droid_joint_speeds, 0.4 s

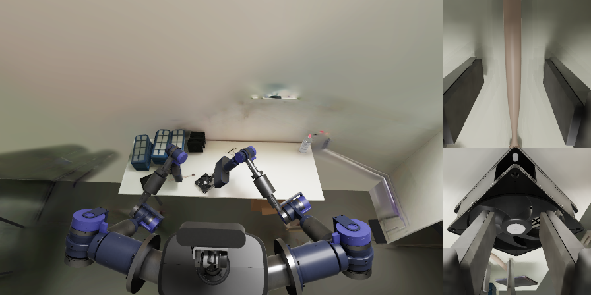R joints 139 -95 -107 -63 36 92 130, 464 69 54, 0 50 -87, -100 0 1, 29. L joints 51 94 -72 -81 -11 117 -142, 501 261 18, 0 0 -100, 97 26 0, 40. Camera -150 -33 1322, 56 3 -83, 4 -100 -1

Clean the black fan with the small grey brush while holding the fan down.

[0.00, 0.00, 0.00, 0.00, 0.00, 0.00, 0.00, 0.68, 0.01, -0.01, 0.00, 0.00, -0.02, -0.02, 0.00, 1.00]
